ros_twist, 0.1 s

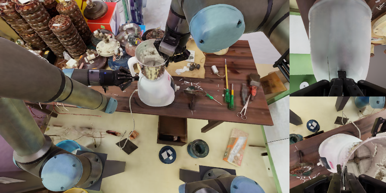R 422 -32 332, 5 13 -99, 35 93 14, 4. L 427 101 196, 24 -94 -25, 97 24 0, 0. Camera 66 -9 756, 43 10 -90, 11 -99 -6

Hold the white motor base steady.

right_twist: {linear: {x: 0.003, y: 0.001, z: -0.011}, angular: {x: 0.00, y: 0.00, z: 0.00}}
right_gripper: {position: 0.000}
left_twist: {linear: {x: 0.000, y: 0.000, z: 0.000}, angular: {x: 0.00, y: 0.00, z: 0.00}}
left_gripper: {position: 0.000}
